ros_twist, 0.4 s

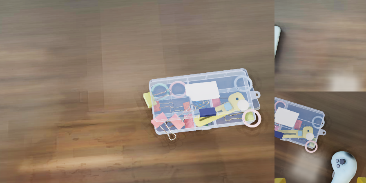R 225 -195 254, 36 18 -92, 35 -94 -5, 51. L 270 354 322, 48 -1 -88, -1 -100 1, 94. Camera 12 17 707, 37 1 -93, -7 -100 -4

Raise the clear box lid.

right_twist: {linear: {x: -0.023, y: 0.123, z: -0.064}, angular: {x: -0.02, y: 0.05, z: 0.23}}
right_gripper: {position: 0.050}
left_twist: {linear: {x: 0.000, y: 0.000, z: 0.000}, angular: {x: 0.00, y: 0.00, z: 0.00}}
left_gripper: {position: 0.094}
